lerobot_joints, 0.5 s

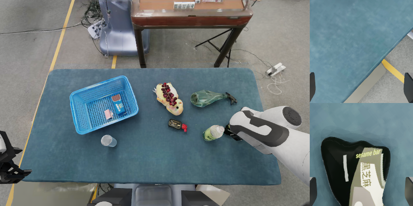R joints -25 15 1 -142 15 158 -137, 442 -432 53, 6 8 -99, 82 -57 0, 85. L joints 24 -40 15 -152 11 112 35, 253 471 309, 0 0 -100, -75 -66 0, 85. Camera 271 -22 872, 36 4 -93, 3 -100 -3
{"right_j1.pos": -24.5, "right_j2.pos": 15.0, "right_j3.pos": 1.2, "right_j4.pos": -142.1, "right_j5.pos": 14.8, "right_j6.pos": 157.5, "right_j7.pos": -137.0, "right_grip.pos": 100, "left_j1.pos": 24.5, "left_j2.pos": -40.5, "left_j3.pos": 14.8, "left_j4.pos": -152.4, "left_j5.pos": 10.5, "left_j6.pos": 112.4, "left_j7.pos": 35.4, "left_grip.pos": 100}

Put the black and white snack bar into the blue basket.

{"right_j1.pos": -25.6, "right_j2.pos": 20.7, "right_j3.pos": 2.8, "right_j4.pos": -141.3, "right_j5.pos": 16.0, "right_j6.pos": 162.3, "right_j7.pos": -139.2, "right_grip.pos": 100, "left_j1.pos": 24.5, "left_j2.pos": -40.5, "left_j3.pos": 14.8, "left_j4.pos": -152.4, "left_j5.pos": 10.5, "left_j6.pos": 112.4, "left_j7.pos": 35.4, "left_grip.pos": 100}
